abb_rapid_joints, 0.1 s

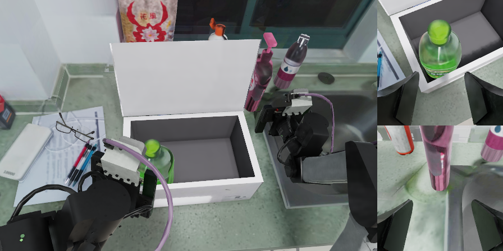R joints -6 111 43 59 -13 0, 494 -322 101, 98 12 -14, 12 -99 -2, 86. L joints -64 65 47 -11 -39 -18, 233 56 216, 86 -34 -38, -37 -93 -1, 66. Camera 5 -5 715, 58 -8 -81, -4 -100 7
T_ROB_R: MoveAbsJ [-5.7,110.6,42.8,59.3,-12.6,-0.4], vmax, fine, tool0;
T_ROB_R: g_MoveTo 85.8;
T_ROB_L: MoveAbsJ [-63.9,65.0,46.9,-10.9,-38.5,-18.4], vmax, fine, tool0;
T_ROB_L: g_MoveTo 66.0;

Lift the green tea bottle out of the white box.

T_ROB_R: MoveAbsJ [-5.7,113.4,47.0,59.8,-13.6,-1.0], vmax, fine, tool0;
T_ROB_R: g_MoveTo 86.8;
T_ROB_L: MoveAbsJ [-63.4,65.2,46.7,-9.0,-39.6,-17.3], vmax, fine, tool0;
T_ROB_L: g_MoveTo 64.6;
